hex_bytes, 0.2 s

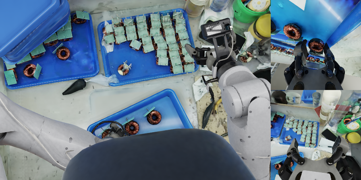R 205 814 299, -23 56 80, 96 -1 28, 121. L -87 986 27, -7 95 29, -77 14 -63, 52. Camera 1034, 0 98 18, 100 0 0

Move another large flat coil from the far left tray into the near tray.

8008008008008008000008268138B0800800800E71
